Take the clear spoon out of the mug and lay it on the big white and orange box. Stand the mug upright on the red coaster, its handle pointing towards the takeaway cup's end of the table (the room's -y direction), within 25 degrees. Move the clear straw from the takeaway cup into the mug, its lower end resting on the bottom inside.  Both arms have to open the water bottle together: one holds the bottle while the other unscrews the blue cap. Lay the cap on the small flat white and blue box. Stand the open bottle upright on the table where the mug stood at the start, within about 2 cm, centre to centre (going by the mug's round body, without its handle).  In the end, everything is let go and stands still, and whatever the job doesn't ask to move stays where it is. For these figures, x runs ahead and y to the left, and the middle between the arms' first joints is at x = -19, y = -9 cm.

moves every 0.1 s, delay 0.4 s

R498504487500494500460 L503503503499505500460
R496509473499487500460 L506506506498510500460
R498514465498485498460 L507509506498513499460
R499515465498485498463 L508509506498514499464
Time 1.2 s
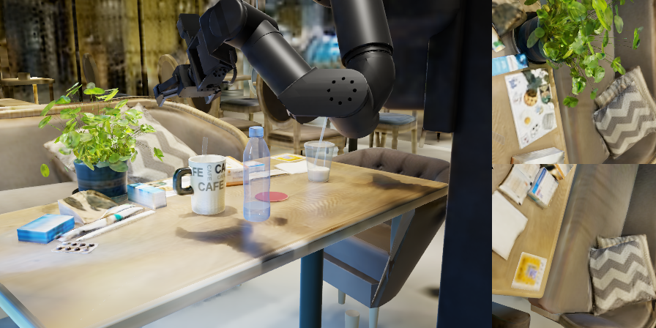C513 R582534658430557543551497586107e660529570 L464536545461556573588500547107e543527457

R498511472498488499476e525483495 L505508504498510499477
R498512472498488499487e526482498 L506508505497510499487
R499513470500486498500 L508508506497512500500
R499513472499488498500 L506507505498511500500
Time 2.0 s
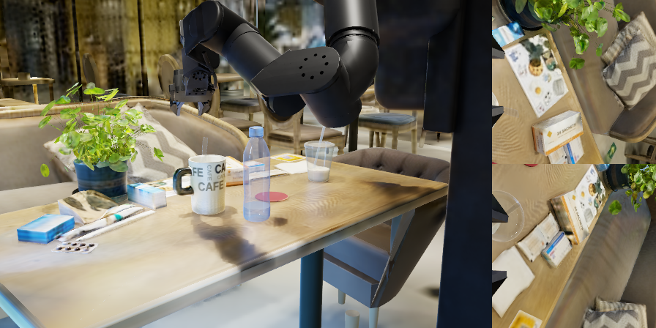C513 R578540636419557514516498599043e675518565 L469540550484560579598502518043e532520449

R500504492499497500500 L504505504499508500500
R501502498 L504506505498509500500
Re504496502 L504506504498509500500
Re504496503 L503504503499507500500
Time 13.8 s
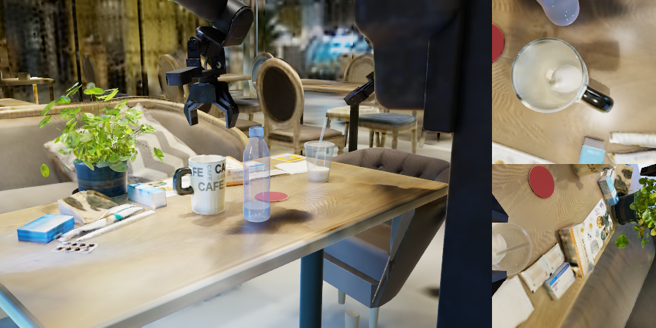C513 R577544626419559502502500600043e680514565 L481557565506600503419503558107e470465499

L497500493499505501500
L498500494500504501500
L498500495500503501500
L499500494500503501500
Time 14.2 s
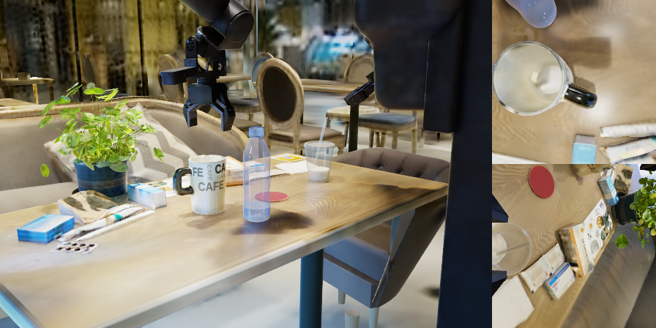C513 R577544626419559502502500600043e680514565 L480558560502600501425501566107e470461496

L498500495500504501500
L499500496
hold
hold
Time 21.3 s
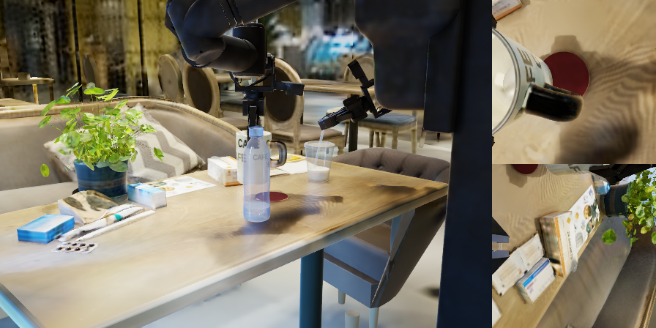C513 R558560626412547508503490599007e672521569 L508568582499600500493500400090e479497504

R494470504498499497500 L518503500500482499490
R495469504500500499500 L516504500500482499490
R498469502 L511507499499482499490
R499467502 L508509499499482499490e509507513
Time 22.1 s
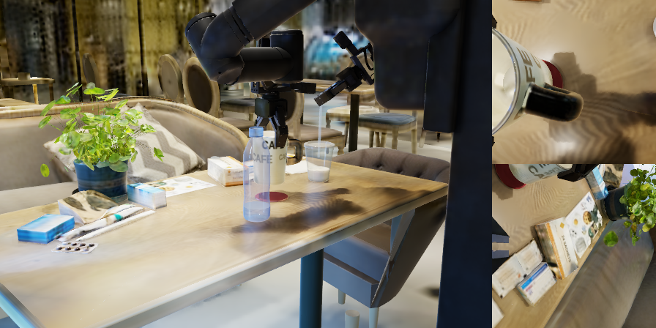C513 R555540628419559502503501600007e665525584 L518570583499600500551500414090e488507513

R500486501 L502507500500492499490
R500488501 L502506500500494500490
R500490500 L502505500500496500490
R500492500 L503506499499496499490
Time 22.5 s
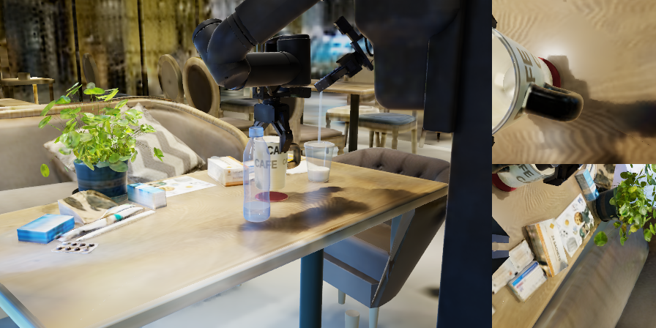C513 R555532629419559502503501600007e662526589 L518573583499600500566501425090e491510516

R500495500 L502506499499497499490
R500498501 L503507499
L503507500500499500490
L503506500500498500490
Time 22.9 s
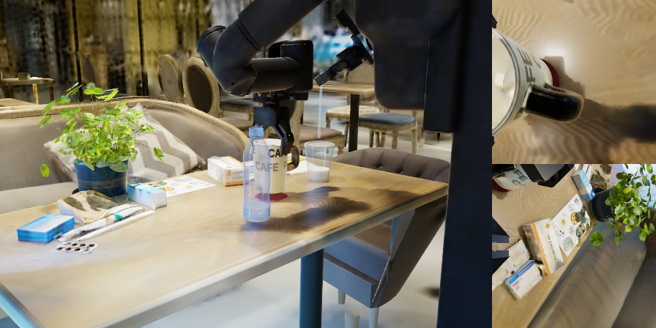C513 R555528629419559502503501600007e660526591 L518575583499600500571501429090e494513516

L502503500
L502502499
hold
hold
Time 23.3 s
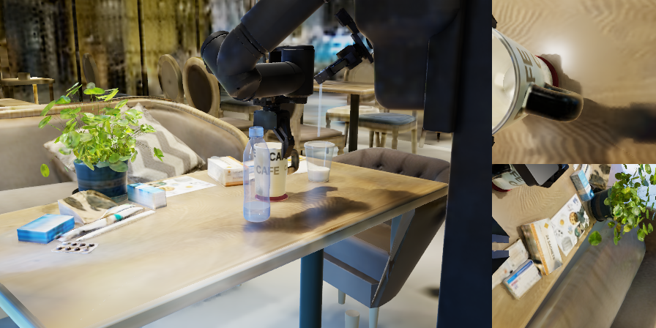C513 R555528629419558502503500600007e660526592 L518577583499600500573501431090e496515515

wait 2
L502503500
L502505501
L501504500500501500518
L501502500500501499518
L501501500500500499515
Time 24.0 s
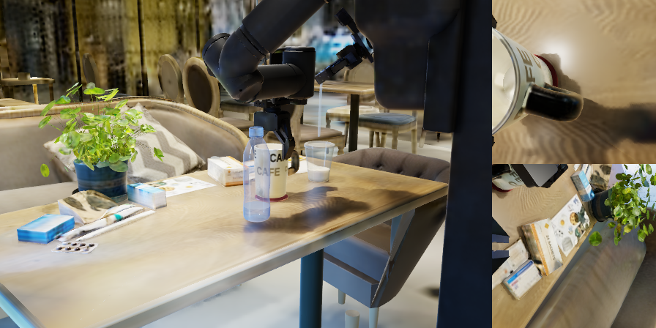C513 R555528629419559502502500600007e660526592 L519578583499600500573500432090e497516515

L501501498499500500506
L501501498
L500501498
hold
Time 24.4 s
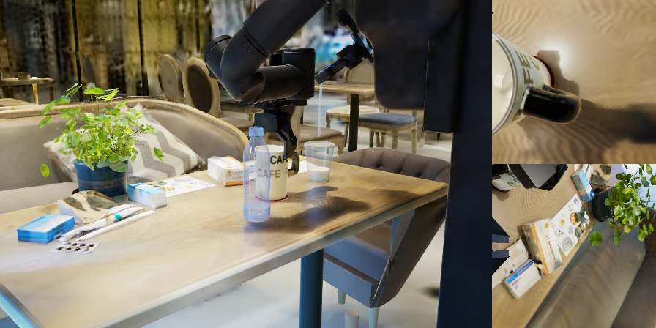C513 R555528629419559502502500600007e660526592 L519578583500600501573501432106e497516515

L498486498501500499500
L496471497503499498500
L495478500
L487485496504499497500
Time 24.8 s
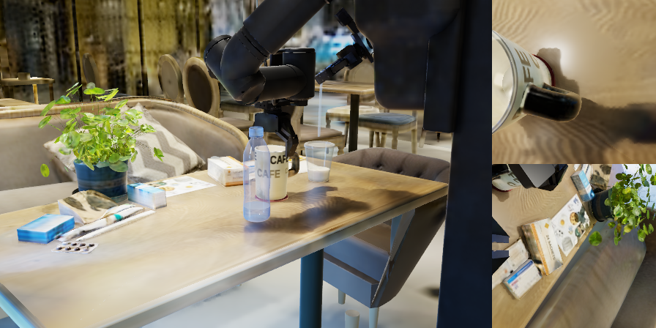C513 R555528629419559502502500600007e660526592 L519578583500600500573500431107e497516515

L478482491506499495500
L477483492506498496500
R494498490 L477488491506498495500e492497467
R488497481500500502500 L472491488507499494500e495498459
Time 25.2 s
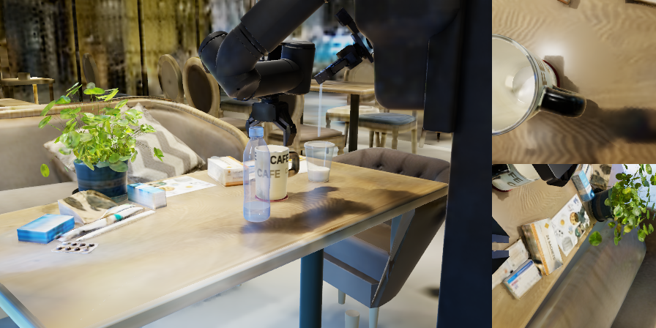C513 R555528629419559502502500600007e660526592 L517570582503600504573501432107e494514510

R483496475500499503500 L465491486508498495500
R489499483e495503499 L478495490505498496500
R487497479499499502500 L478495490505498496500
R484496475500499502500 L474493489507499494500
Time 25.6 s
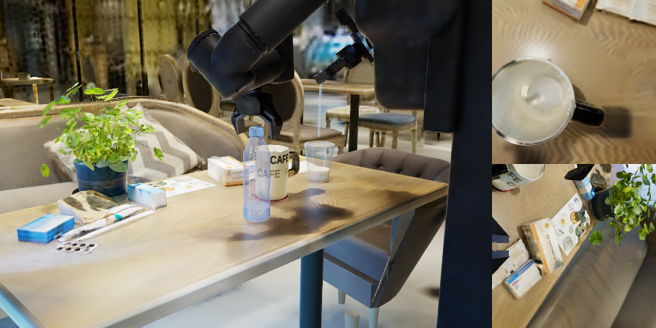C513 R554527627419558503503500600007e659526592 L508565579509599512574501433107e491514499

R479495468500498503500 L465492485508497494500
R485496478 L475495490505497497500
R486497476499499503500 L476497488505497497500
R482496473500500503500 L476496486508499494500
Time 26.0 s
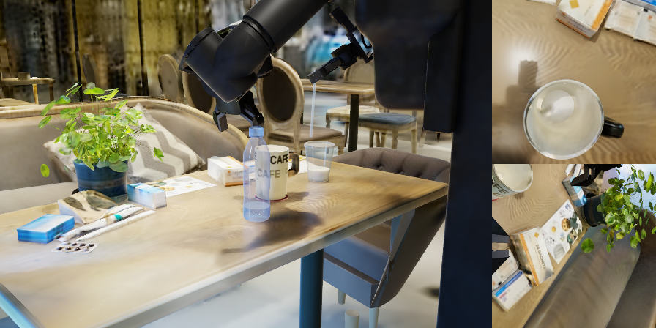C513 R547526618417556503503500600007e655529590 L496562574517596523575502434107e492513484

R479496465499499503500 L467495481508497494500
R486496477 L478497487504498497500
R486497476499499502500 L486501484505498496492
R482496473500500503500 L491502478508498493492
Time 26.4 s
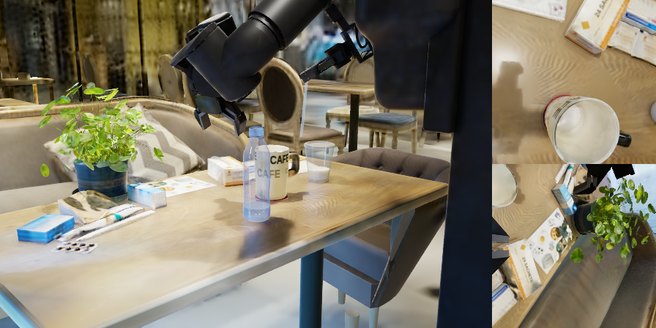C513 R541525610415553503503499600007e650531587 L487560571522592531576503435107e493512474

R479495465499498503500e484505492 L486505470508497493493
R487497477e490502498 L491504480505498496500
R488500481500499502500 L496506476505498496500
R486503478500500503500 L502507470509498493500
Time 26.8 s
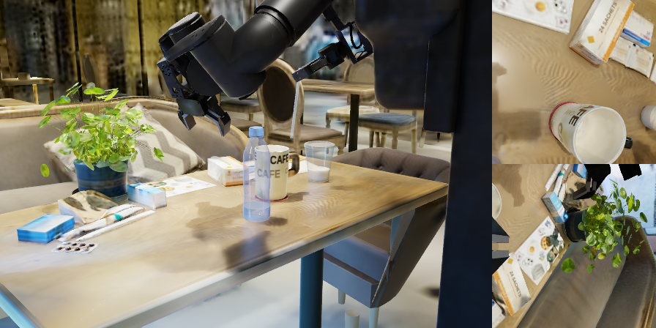C513 R534523599414550503504500600007e644533584 L479559564530586542578504438101e496509464

R484506470499499503500 L500511462509497492500
R490516477499499504500 L501512462509497492500
R496525483499498504500 L501511462509497492500
R502534487499499502500 L501511462509497491500e522501485
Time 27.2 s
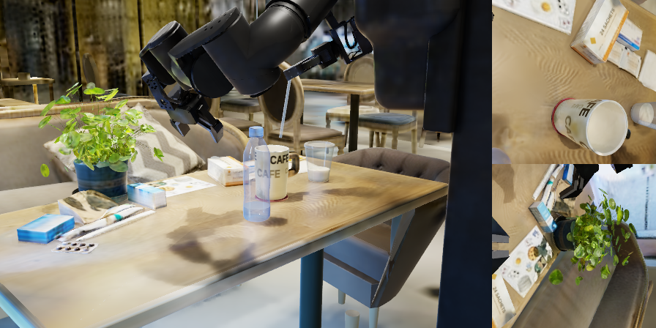C513 R528522591412547504503499600007e641534582 L477560556534579551579505439099e501508455

R504536491499500503500 L504510466509497491500
R507541495499500504500e537484501 L507510468509497492500
R509544497499499503500e532485502 L509510470509497492500
R509542497499499503500 L519510477509497492500
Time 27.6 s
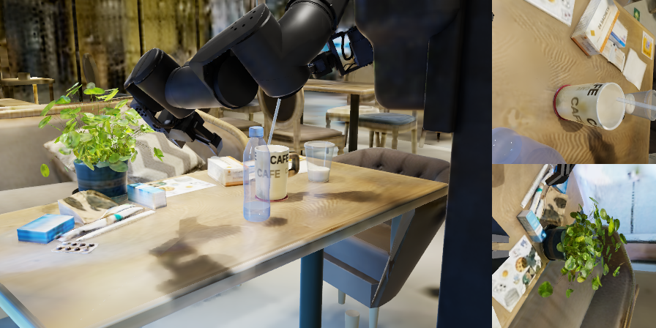C513 R524527584408540503503499600007e649532578 L478563541541566563581504442099e512508446

R507537498500500503500 L529509484509497493500
R506532498500500502500 L529507488507498493500
R505524497 L525505492505499495500
R504518497499499501500 L522504497505499496500
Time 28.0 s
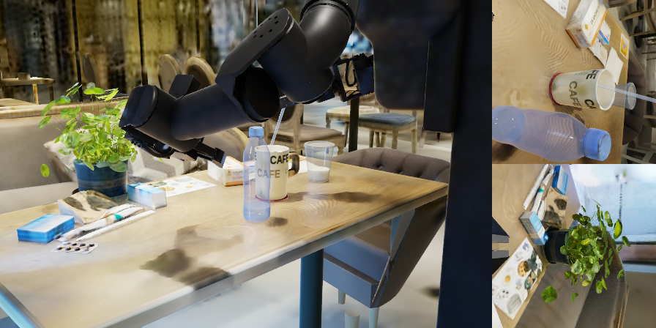C513 R525540583405532502502500600007e662527578 L481566529546551573584503445099e520510443

R502513497 L520503498504499496500
R502513497500500501500 L517503499503500497500
R502509497 L513502499502500498500
R502508497 L510502500
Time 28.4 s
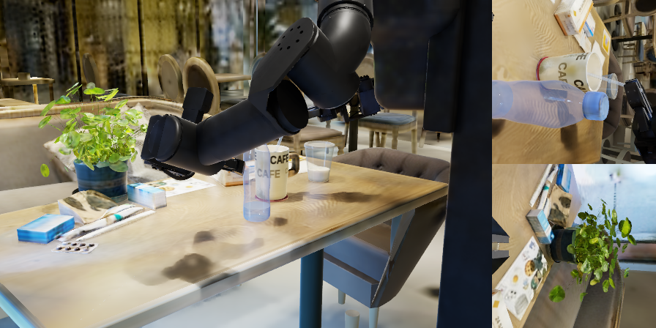C513 R527551583404528503503500600007e666525577 L492568525548540578585501448099e529512441

R501507497499500501500 L506501500
R501508497 L503500500
R502509497500499500500
R501507497500499501500
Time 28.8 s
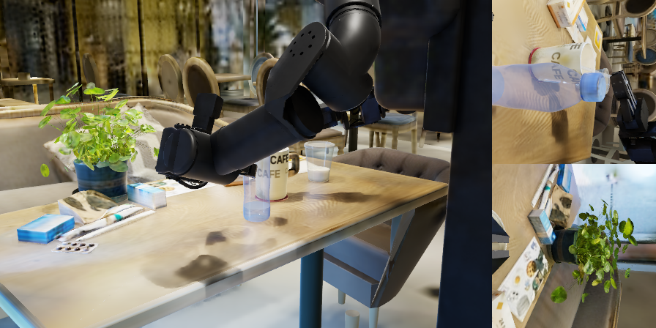C513 R528554583404526503503500600007e666525577 L498569525548535580586500449099e533513441

R501508497
R501508497
R500504497
R500502497
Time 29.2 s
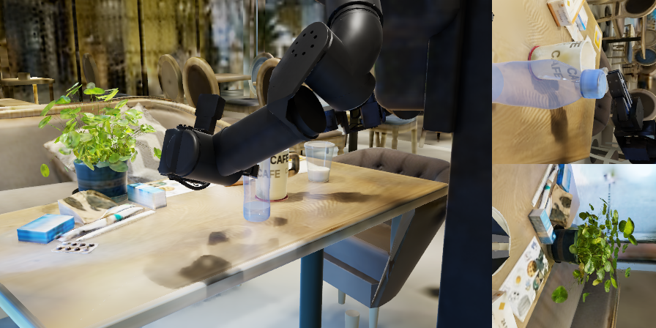C513 R528556583403524503503500600007e666525576 L498569525548535580586500449099e533513441

R500501498
R500501498
R500501498
R500500498
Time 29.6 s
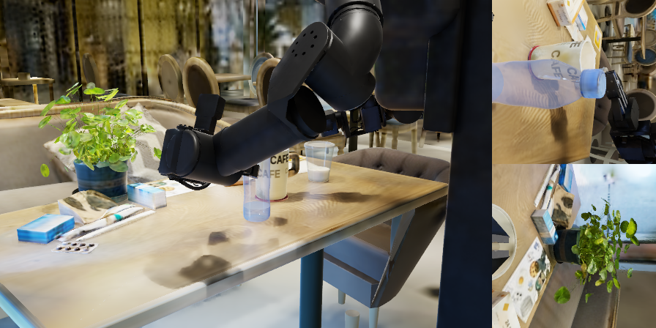C513 R528559583403524503503500600007e666525576 L498569525548535580586500448099e533513441

R500500498
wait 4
R500500500500500501525
R500500500500500501525
R500502500500500500518
R500501500500500500505
hold
hold
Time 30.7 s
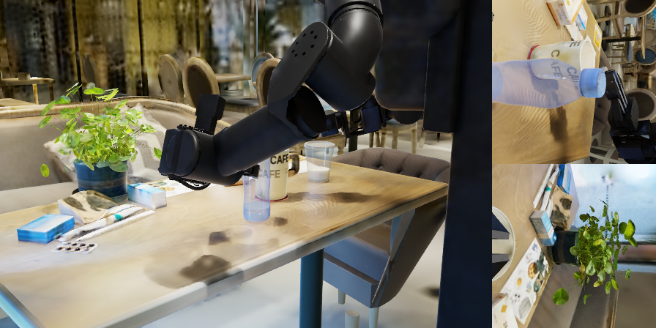C513 R528558582403523502502500600020e666525576 L499569525548535580586500448099e534513441

hold
R510490500 L507506512
R519480499 L514512524
R518482500 L512510523
R515485500498501498527 L511509523
R515483499496502497527 L513512527
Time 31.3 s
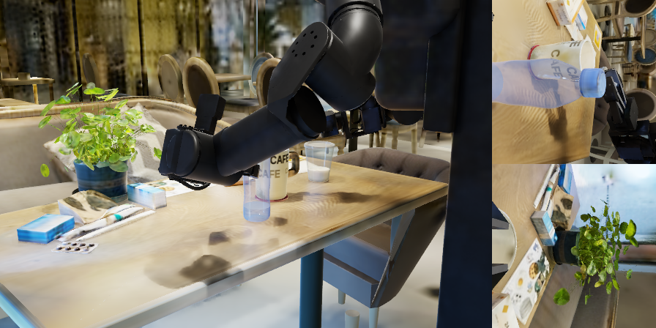C513 R529558582403523502502500600031e667524576 L500571526548536580586500448099e534514441

R512482499497502498518 L513510525
R506487497494503495505 L511508522
R501489495491504493500 L510508521
R496486493490504492500 L506504514501500500460
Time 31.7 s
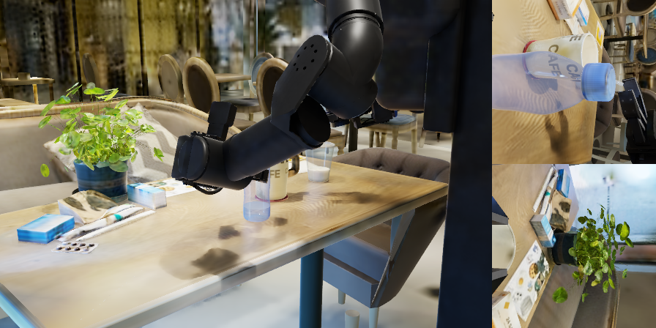C513 R535552582403525502502502600046e673520577 L505575534548536580586500448099e535517444

R494488494489505491500 L501501505501500500460
R492486495489505492500 L498500501500499500460
R492486495489505493500 L499500500500499500460
R492486496489505493500 L499500500500500500460
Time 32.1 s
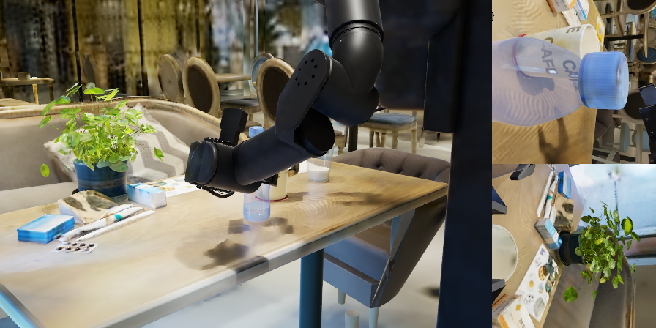C513 R538547579406535503507512599058e674519574 L510579543549535580585500448094e537521448

R492487496489505492500 L499500500500500500460
R492487497490506492500 L498500500500500500460
R491486496490506492500
R491487495489505492500e449512486 L498492502497500505490
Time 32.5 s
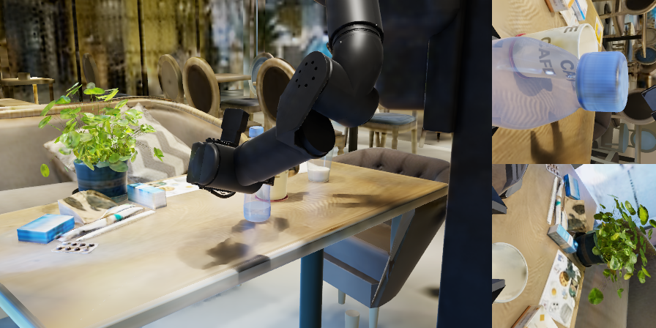C513 R535544575413549500517529594058e662526563 L510579543549535580586500448063e537521449

R491488496489506492500e461513517 L497484504495500509490
R494496500489506489500e471514535 L496483506493500513490
R493497497487506488500e472511535 L496489508491500515490
R493499495486506487500e474509531 L496494509491501516490
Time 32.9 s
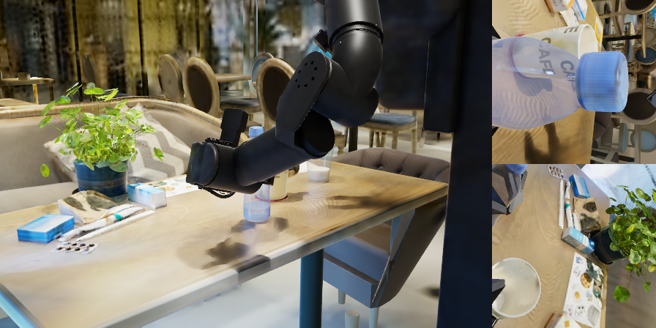C513 R533540571419559497526540588058e647531553 L510578544548536580586501448063e537521448

R492501492486505486500e476506524 L496497510492501516490
R491502491488504489500 L496499510492501516490
R491501490489504491500 L498499510491501515490
R492500489489504491500e494502542 L498498510492501514490
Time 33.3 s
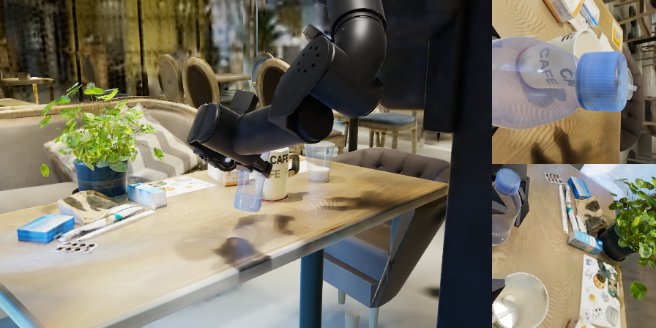C513 R530538569426567494538549578058e636534560 L507574546539554575585511448063e537517443

R492500490490503491500e498499566 L499497510494501512490
R496502495496500494500 L500498507497501506490
R497500496497501496500 L501498504
R497500494494502495500e494495532
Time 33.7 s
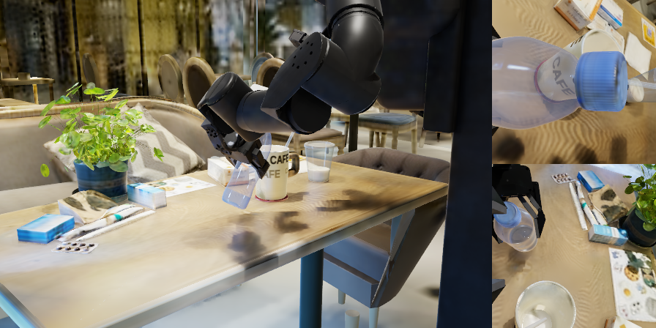C513 R526538564438577483554557562058e629536569 L505575550522572565580525445063e535515442

R497501495495502495500e492493534
R497501498498501496500
R497500496497501496500
R497500496495502496500e492495517
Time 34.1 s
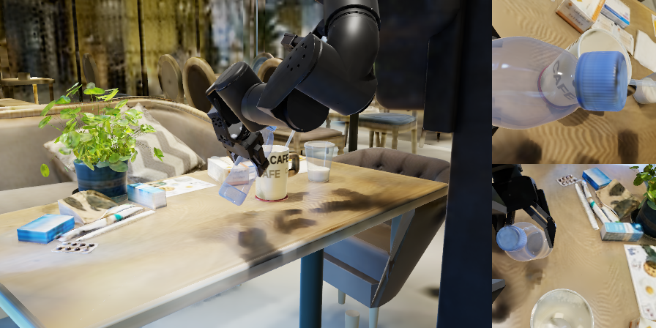C513 R525538562444580477560558555058e627535585 L504574552519575563578528444063e534516443

R497500496495501496500
R498500498497501497500
Re496496513
Re498496512
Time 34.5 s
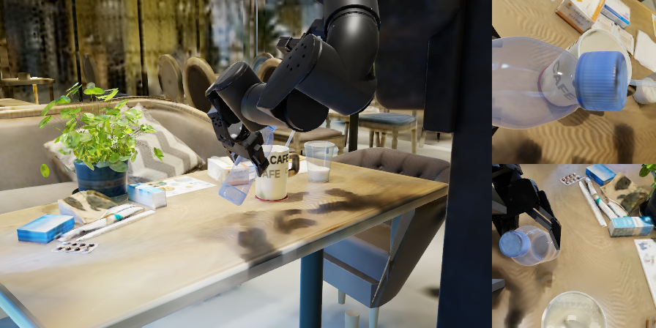C513 R523538560448581474564558551058e625534592 L504574552519575563578528444063e534516443

hold
hold
hold
hold
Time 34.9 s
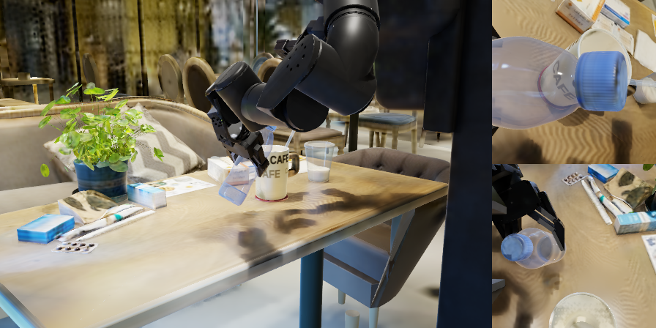C513 R523538560450582471567557547058e623532597 L504574552519575563578528444063e534516443

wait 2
R495510497
R489519494
R488523492e492495511
R488522492e491493516
R490519495
R492516495
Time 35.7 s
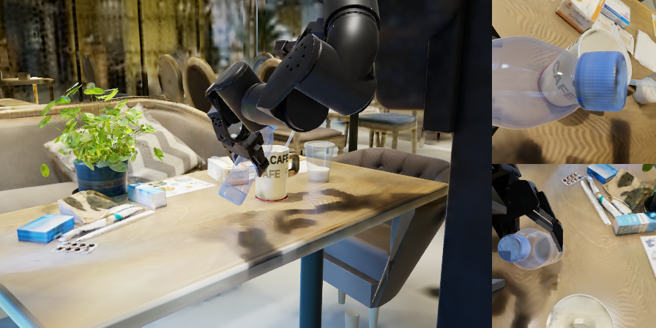C513 R521540559449581472567558547058e623532598 L504574552519575563578528444063e534516443

R496509497500499499460
R499504499500499499460e497497507
R499500501501500500460e498497507
R499500501501500500468
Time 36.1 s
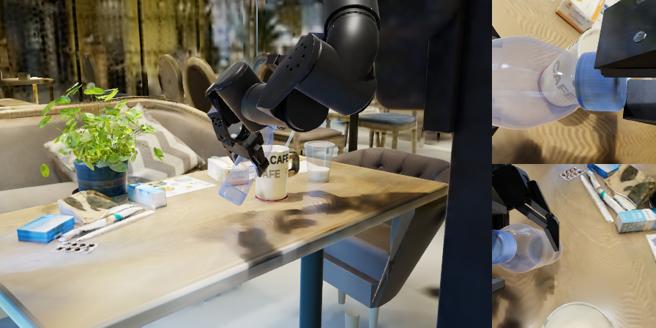C513 R517548556450582472567558547058e620530601 L504574552519575563578528444063e534516443

R500501501500500500468
R500501501500500500468
R500500501512481507490
R500500501523463514490
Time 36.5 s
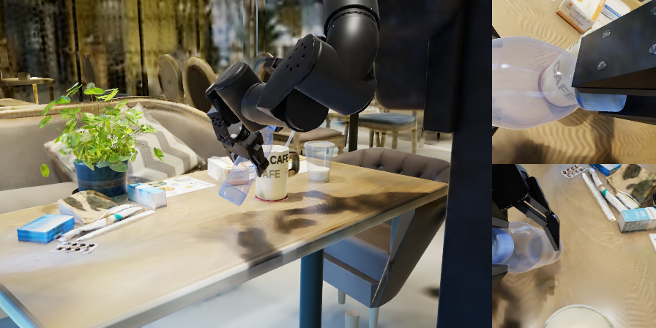C513 R516549555451582471567557548033e619530603 L504575552519575563578528444063e534516443

R500500502527456515490
R500499502527456515490
R499499503528456516490
R500499502528456516490
